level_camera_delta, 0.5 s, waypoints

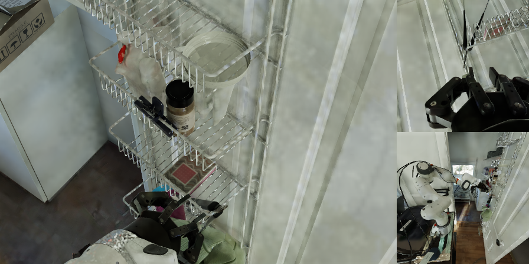R -10 854 440, 51 51 69, -65 -30 70, 35. Camera 1227, 0 82 57, 100 0 0

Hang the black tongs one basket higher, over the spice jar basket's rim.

R522512476513502509499
